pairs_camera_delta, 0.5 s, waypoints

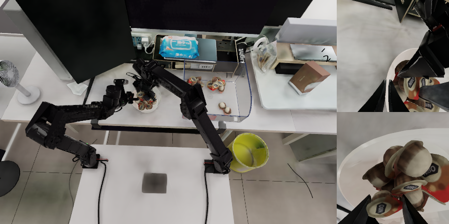R -147 -86 988, -33 44 84, 63 76 -15, 45. L -195 -92 980, 36 -36 86, 93 5 -37, 5. Camera 890, 2 -46 -89

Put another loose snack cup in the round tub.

R: position x=-2 y=-4 z=-7 rotation rx=+0.4 ry=-1.0 rz=+0.6 grip=+1 | L: position x=+0 y=+0 z=+0 grip=-5
